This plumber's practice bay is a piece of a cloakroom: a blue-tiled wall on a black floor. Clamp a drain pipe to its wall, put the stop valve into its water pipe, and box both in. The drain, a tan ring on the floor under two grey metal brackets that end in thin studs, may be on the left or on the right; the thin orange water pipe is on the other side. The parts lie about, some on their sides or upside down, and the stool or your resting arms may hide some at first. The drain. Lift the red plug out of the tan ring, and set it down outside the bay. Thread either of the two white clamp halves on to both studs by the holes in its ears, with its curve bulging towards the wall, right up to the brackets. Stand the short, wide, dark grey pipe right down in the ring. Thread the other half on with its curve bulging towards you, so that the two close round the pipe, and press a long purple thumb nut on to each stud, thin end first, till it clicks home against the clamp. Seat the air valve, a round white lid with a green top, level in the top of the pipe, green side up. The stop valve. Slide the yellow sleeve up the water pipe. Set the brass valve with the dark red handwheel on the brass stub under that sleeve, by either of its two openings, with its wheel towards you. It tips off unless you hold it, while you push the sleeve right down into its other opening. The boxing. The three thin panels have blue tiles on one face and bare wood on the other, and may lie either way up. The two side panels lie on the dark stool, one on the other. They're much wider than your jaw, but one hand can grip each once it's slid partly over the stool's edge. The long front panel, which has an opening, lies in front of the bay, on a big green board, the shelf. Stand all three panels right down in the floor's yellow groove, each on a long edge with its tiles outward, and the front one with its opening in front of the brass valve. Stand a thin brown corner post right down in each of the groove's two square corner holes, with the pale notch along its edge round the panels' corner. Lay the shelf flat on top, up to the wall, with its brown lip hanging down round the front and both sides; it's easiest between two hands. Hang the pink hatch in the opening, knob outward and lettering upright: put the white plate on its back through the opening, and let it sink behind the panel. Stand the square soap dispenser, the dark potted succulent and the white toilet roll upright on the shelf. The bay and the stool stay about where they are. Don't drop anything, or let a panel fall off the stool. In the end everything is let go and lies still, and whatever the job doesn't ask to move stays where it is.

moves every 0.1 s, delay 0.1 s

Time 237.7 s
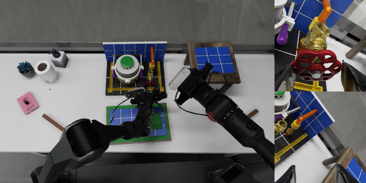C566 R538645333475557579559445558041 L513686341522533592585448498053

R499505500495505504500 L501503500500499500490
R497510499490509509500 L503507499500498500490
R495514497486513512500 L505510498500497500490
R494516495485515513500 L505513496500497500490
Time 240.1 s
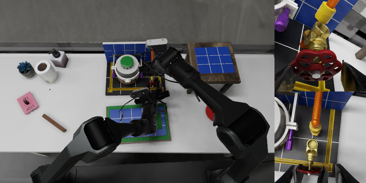C566 R519668351495589546599499514041 L516695345516533593586449503053

R502498509498506501500
R502497507499506500500
R503496505499505500500
R503494505499505501500
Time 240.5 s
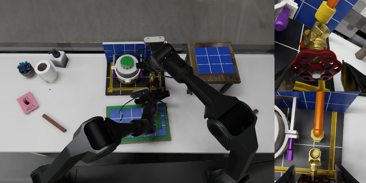C566 R517671355496590544600499509041 L516695345516533593586449503053

R504493505500505501500
R504493505500505501500
R504494504500505500500
R504494504500504500500
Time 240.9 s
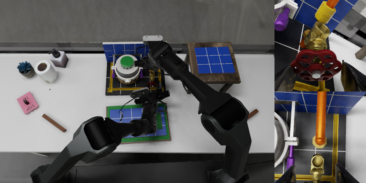C566 R515674358497590542600500506041 L516695345516533593586449503053

R505494503500504500500
R506494503
R507494502
R507493501
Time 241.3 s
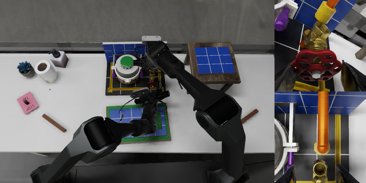C566 R515678360499591541600500504041 L516695345516533593586449503053

R506491502
R505489502
R505489503503501501500
R505489503503501501500
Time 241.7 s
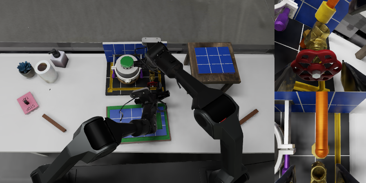C566 R515681361500592540600499503041 L516695345516533593586449503053

R505489503503501501500
R505486501503501501500
R505484500503501501500
R505482499503501501500
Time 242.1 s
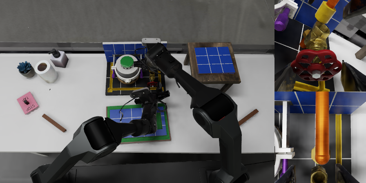C566 R515684362500592540600499503041 L516695345516533593586449503053

R505482499
R506482498
R506482498
R505483498
R504486499
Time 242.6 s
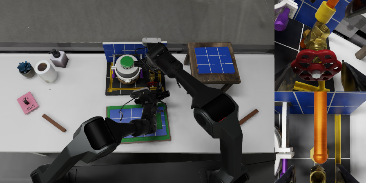C566 R515683362499592540600499503041 L516695345516533593586449503053

R503492499
R502498499
hold
hold
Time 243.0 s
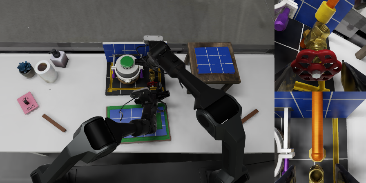C566 R516679362499591543600500502041 L516695345516533593586449503053

hold
R501510504 L501499499501500500490
R501519509 L503499498502500500490
R500523511 L502499499
R499526512
R498521511
R498517509
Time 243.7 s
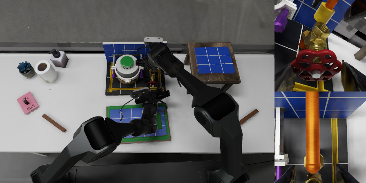C566 R517685364500591542600500501041 L516695346516532593586448503053

R497511507
R497506506
R497504504500499500460 L502500499
R497503504501499500460 L502499498
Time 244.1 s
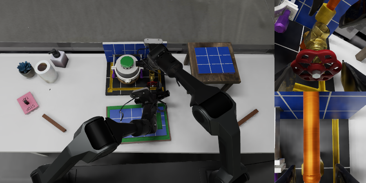C566 R517688366500591541600500501034 L516695346516532594586449503053

R497502504501499500473 L502499498
R500502504500499500479 L501500499
R500502503500499500479
R500502503500500500479
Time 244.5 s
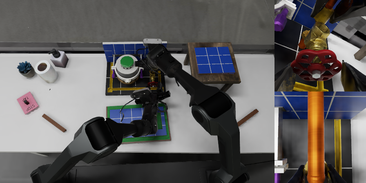C566 R516688366499591541600500502022 L517695345516531594586449502053

R500502503
R500501503
R500497503
R500493503
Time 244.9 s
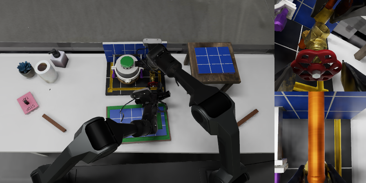C566 R516688366500591541600499502022 L517695345516531594586449502053

R500490503
R500488503
R500486503
R500483504
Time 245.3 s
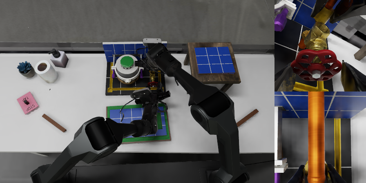C566 R516688366500592540600499502022 L517695345516531594586449502053

R499481505
R499480506503499501490
R499482506503499501490
R499485506504499501490
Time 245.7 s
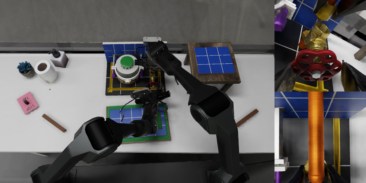C566 R516687366501592539600499502022 L517695345516531594586449502053

R499486506504499501490
R499486506504499501490
R499486506504499501490
R499487506504499501490
R499488505504499501490
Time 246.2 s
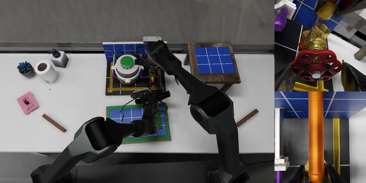C566 R516686366501592538600499502022 L517695345516531594586449502053

R499488505504499501490
R499488506504499501490 L499500503
R499488505504499501490 L499500506
R499489505503499501490 L499500509
R499489505503499501490 L499500507
R499489505504499501490 L498501508
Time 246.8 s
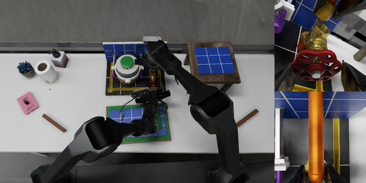C566 R516686366501592538600499502022 L517695346516531594586449502053

R499490505504499501490 L499501508
R499490505504499501490 L500502508
R499491505504499501490 L501502509
R499490505504499501490 L501503509
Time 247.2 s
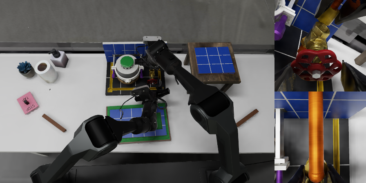C566 R516686366501592538600499502022 L516694349516530594586448502053

R499490505504499501490 L501502508
R499491505504499501490 L501502509498501501490
R499491505503499501490 L500501511
R499491505503499501490 L498501512
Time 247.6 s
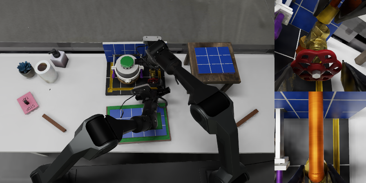C566 R516685366501592538600499502022 L517695350517531594586448502053

R499492505503499501490 L497500512
R499492505503499501490 L498501512
R499492505503499501490 L500501509
R499492505503499501490 L502504505
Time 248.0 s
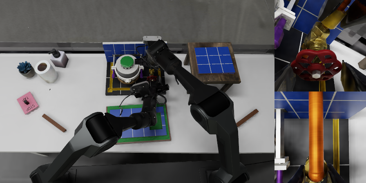C566 R516685366501592538600499502022 L516696354515531594586448503053

R499492505503499501490 L502507503
R499492505503499501490 L502508501
R499492505503499501490 L501505501
R499492505503499501490 L500503501
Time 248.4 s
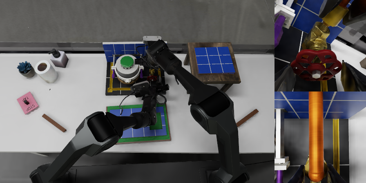C566 R516685366501592538600499502022 L516697354516531594586449502053

R499492505503499501490 L500503501
R499492505503499501490 L500502501
R499492505503499501490 L500502501
R499492505503499501490 L500502501
R499492505503499501490 L500502501
R499492504503499501490 L500502501
R499492504503499501490 L500502501
R499493505503499501490 L500502501
R499493505503499501490 L500502501
R499496504 L500502501
R499500503502500501490 L500502501
R500501503 L500502501
R500504502 L500502500
R500508501500500500490 L500502501
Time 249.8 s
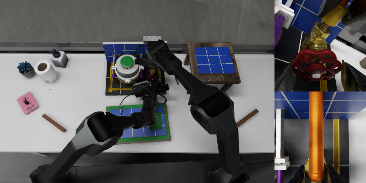C566 R516685366500592539600499502022 L516697354516531594586449502053

R500509501 L500502501
R500512501 L500502501
R500516500 L500502501
R500516499 L500502501
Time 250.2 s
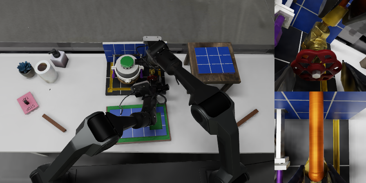C566 R516685366500592539600499503022 L516697354516531594586449502053

R500519498 L500502501
R500521496 L500502501
R500520496 L500502501
R500521495 L500502501
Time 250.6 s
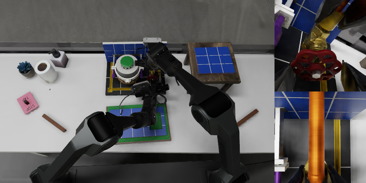C566 R516687366500591541600499503022 L516697354516531594586449502053

R501522493497501499490 L500502501
R501522493497501499490 L500502501
R501525492496501499490 L500502500
R502528491496501499490 L500502500
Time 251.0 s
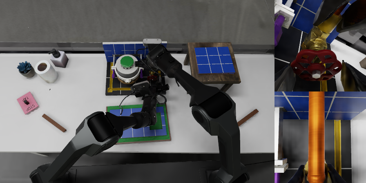C566 R516688366499591542600499503022 L516697354516531594586449502053

R502528490495501499490 L500502501
R502531489495501499490 L500502501
R503535488494501499490 L500502500
R503535487494501499490 L500502500
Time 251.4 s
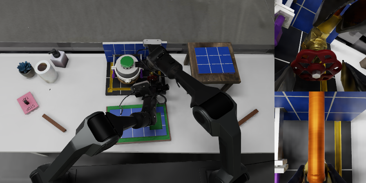C566 R516688366499590544600500503022 L516697354516531594586449502053

R503535487493501498490 L500502501
R503535488492502498490 L500502501
R503535487492502498490 L500502501
R503534487492502498490 L500502501
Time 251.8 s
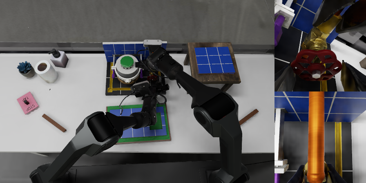C566 R516688366498589546600501503022 L516697354516531594586449502053

R503531489492502498490 L500502500
R503527491491502498490 L500502500
R503524492491502498490 L500502501
R503521494492502498490 L500502501
R502518495492502498490 L500502501
R502515496493502499490 L500502501
R501511497494502499490 L500502501
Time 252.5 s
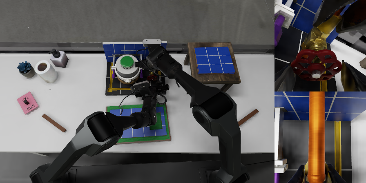C566 R516688366499590543600499503022 L516697354516531594586449502053

R501508499495501499490 L500502501
R501506500495501500490 L500502500
R500506500496501500490 L500502500
R500506499497501500490 L500502500
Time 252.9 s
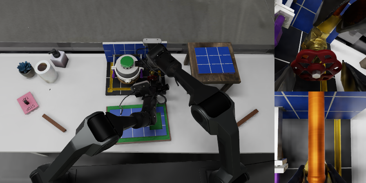C566 R516688366500591541600499502022 L516697354516531594586449502053

R500506499 L500502500
R500506500
R500506500
R500506499
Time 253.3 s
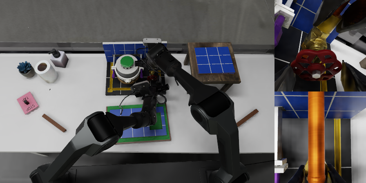C566 R516688366500592540600499502022 L516697354516531594586449502053

R500506499
R500506499
R500507498499500500490 L500502500
R499507497
R500511496 L500502500
R500514494 L500502500
R500515495
R501518493
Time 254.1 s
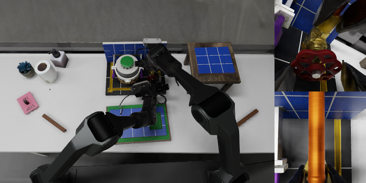C566 R516688366500591541600499503022 L516697354516531594586449502053

R501522492
R501522492
R502525490497501499490
R502528489496501499490
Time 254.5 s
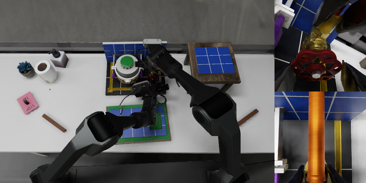C566 R516688366499590543600500503022 L516697354516531594586449502053

R502529489495501499490
R503532488494501499490
R503536486493501499490
R503536486493501498490 L500502500
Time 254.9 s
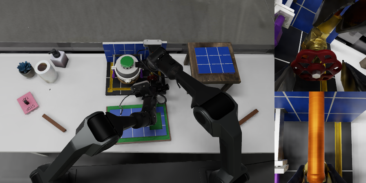C566 R516688366498589545600500503022 L516697354516531594586449502053

R504539485493501498490
R505542483492501498490
R504543483491501498490
R505542483490502497490 L500502500
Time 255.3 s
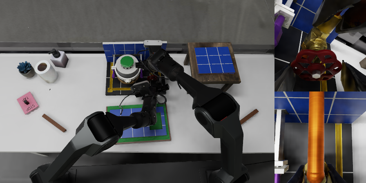C566 R516688366497588548600501504022 L516697354516531594586449502053

R505542483490502497490
R505542483490502497490
R505542483490502497490
R505539485490502497490
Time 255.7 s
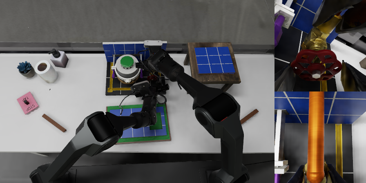C566 R516688366497587548600502504022 L516697354516531594586449502053

R505535487490502497490
R505532488490502497490
R504529490490502497490
R504525491490502497490
R503523492490502497490
R503520493491502498490 L500502500
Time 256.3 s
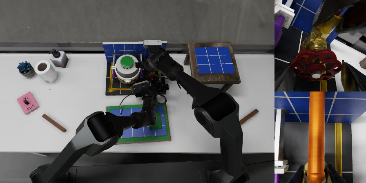C566 R516688366498588547600500504022 L516697354516531594586449502053

R502516495492502499490 L500502500
R502514496493502499490 L500502500
R501511497494502499490 L500502500
R501507498495502500490
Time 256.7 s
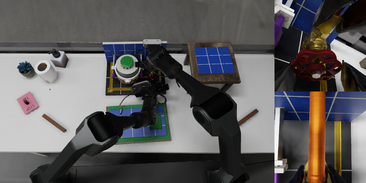C566 R516688366499590544600499504022 L516697354516531594586449502053

R500505499496502500490
R500505499496501500490 L500502500
R500506499497501500490
R500506499
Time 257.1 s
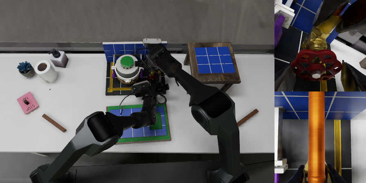C566 R516688366500591541600499503022 L516697354516531594586449502053

R500505499
R500506499
R500506499
R500505499
R500506499 L500502500
R500506498
R500506497499500500490
R500510496
R500514494
R501515494
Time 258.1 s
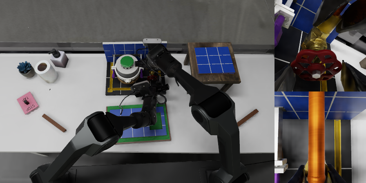C566 R516688366500591541600499503022 L516697354516531594586449502053

R501518493
R502521492
R502522491
R502525490496500499490
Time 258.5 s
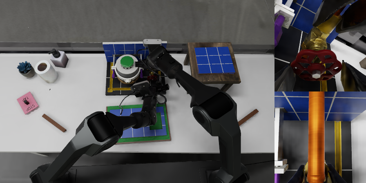C566 R516688366499590544600500503022 L516697354516531594586449502053

R503529489496501499490
R503529489495501499490
R503532487494501498490
R504536486493501498490
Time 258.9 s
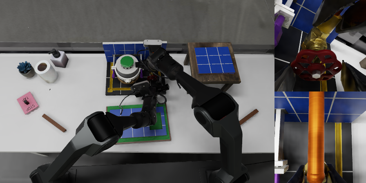C566 R516688366497589546600501504022 L516697354516531594586449502053

R504536486493501498490
R505540484493501498490
R505543483492501498490
R505543483491501497490
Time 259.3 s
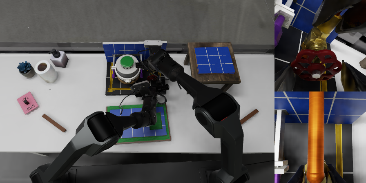C566 R516688366496587549600502504022 L516697354516531594586449502053

R505542483490501497490
R505542483490502497490
R505542483490502497490
R505542483490502497490
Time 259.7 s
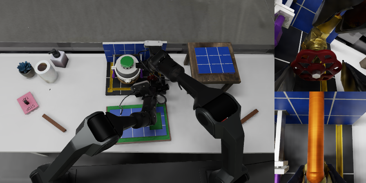C566 R516688366496587550600502504022 L516697354516531594586449502053

R505542483490502496490
R505542483489502496490
R505542483489502497490
R505542483489502497490
R505541483489501496490
R505541483489501496490
R505541483489502496490
R505541483489502496490
R505541483489502497490
R505541483489501497490
R505541483489501496490
R505541483489501496490
R505541483489502496490
R506541483489502496490
R505541483489502497490
R504537486489501497490
R502532489490501497490
R501528491490501496490
R500524493490501497490
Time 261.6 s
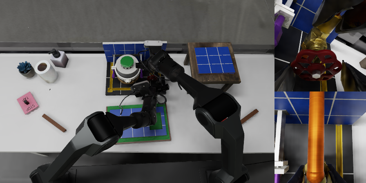C566 R516688366496587549600502505022 L516697354516531594586449502053

R499520496491502498490
R498516498492501498490
R497512501493502499490
R496508504495501500490 L500502500
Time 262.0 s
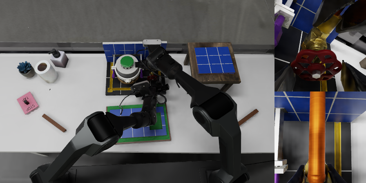C566 R516688366499590544600499504022 L516697354516531594586449502053

R496509503497500500490
R496509502
R496509502 L500502499
R496509502 L500502499
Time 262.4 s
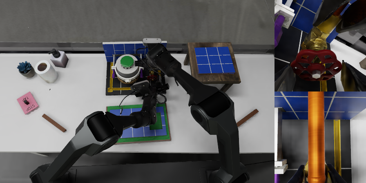C566 R516688366500591541600499502022 L516697355516531594586449502053

R496509502 L500502499
R496509502 L500502499
R496509502
R496509502
R496509502
R496509502
R496509502
R496509502
R496509502499499501514
R496509502499499501513
R496509502499499500510
R498514494496500499500
R499515491495501499500
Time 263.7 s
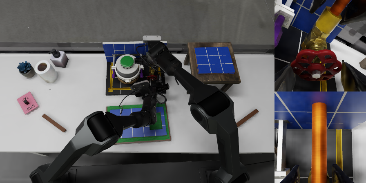C566 R516687370498589545600500504033 L516697355516531594586449502053

R499511491496501499500
R499507492497501499500
R500505494497501500500
R499496491 L500501499499500500514
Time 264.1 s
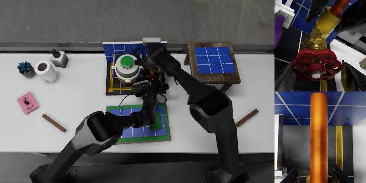C566 R516690369499590543600499504033 L516697355516531594586449502053

R499488489 L500501499499500500514
R498476486 L499494492499500500511
R499465485 L496484485
R512460491500500501500 L496466482503501502500
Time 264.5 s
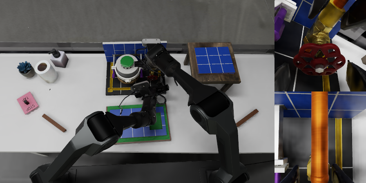C566 R516687365500591541600498503033 L516699353517534592586449503065

R525461498499499501500 L501450481506503504500
R532468504 L504443490509506507500
R536472508500497501500 L505443499510507510500
R534475509 L504451504510507511500
